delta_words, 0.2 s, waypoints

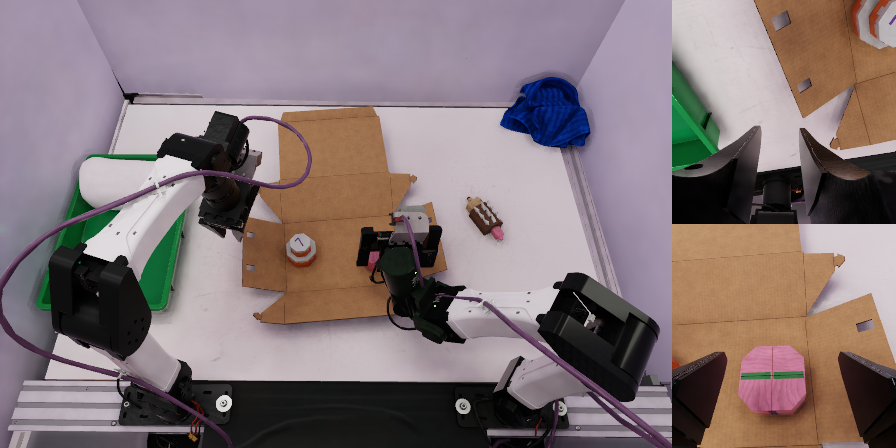R 104 827 479, -7 21 98, 100 5 6, 92. L -200 795 468, 6 97 24, 96 0 -28, 31. Camera 943, 0 85 52, 100 0 0

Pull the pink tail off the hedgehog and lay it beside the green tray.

R right 34 down 6 away 13 tipnear 10 ccw 5 tipright 6 open 1 L right 0 open 1
